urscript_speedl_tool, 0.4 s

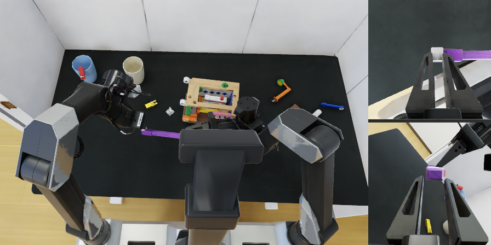R 10 763 286, -99 2 -15, -11 -75 65, 27. L -143 784 319, 37 93 5, 90 -35 -25, 14. Camera 968, -1 92 39, 100 1 0

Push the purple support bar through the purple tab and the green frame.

speedl(in_tool([0.000, 0.001, -0.017, 0.00, 0.00, 0.00]), a=5) # right
rq_move(182) # right
speedl(in_tool([0.000, 0.000, 0.000, 0.00, 0.00, 0.00]), a=5) # left
rq_move(255) # left
